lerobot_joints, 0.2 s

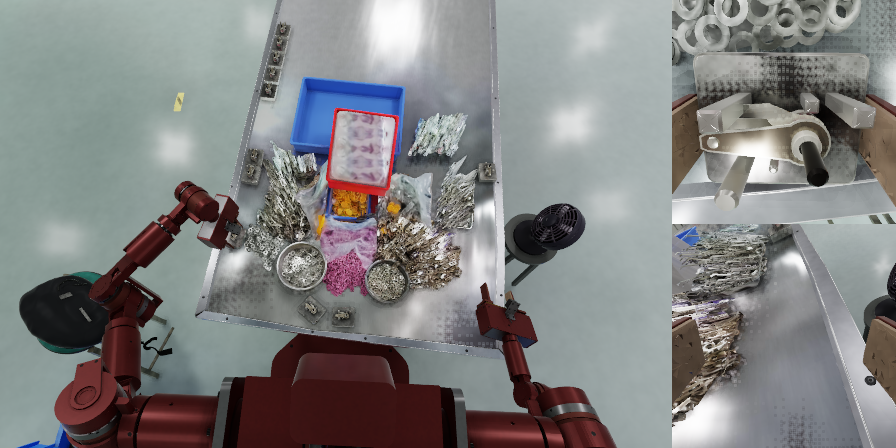R joints 60 -77 -73 -116 38 24 0, 330 -424 81, 91 -2 -41, -16 -93 -32, 74. L joints 30 66 -27 -68 -69 87 67, 485 352 22, -3 -18 -98, -97 24 -1, 64. Camera 79 4 1167, 37 3 -93, 5 -100 -1
{"right_j1.pos": 59.5, "right_j2.pos": -76.8, "right_j3.pos": -72.6, "right_j4.pos": -115.6, "right_j5.pos": 38.4, "right_j6.pos": 24.2, "right_j7.pos": 0.4, "right_grip.pos": 100, "left_j1.pos": 29.9, "left_j2.pos": 66.1, "left_j3.pos": -26.9, "left_j4.pos": -68.0, "left_j5.pos": -69.2, "left_j6.pos": 86.7, "left_j7.pos": 67.0, "left_grip.pos": 86}

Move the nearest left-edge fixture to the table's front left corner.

{"right_j1.pos": 59.7, "right_j2.pos": -76.8, "right_j3.pos": -72.1, "right_j4.pos": -116.1, "right_j5.pos": 38.4, "right_j6.pos": 25.0, "right_j7.pos": 0.5, "right_grip.pos": 100, "left_j1.pos": 29.9, "left_j2.pos": 66.1, "left_j3.pos": -26.9, "left_j4.pos": -68.0, "left_j5.pos": -69.2, "left_j6.pos": 86.7, "left_j7.pos": 67.2, "left_grip.pos": 31}
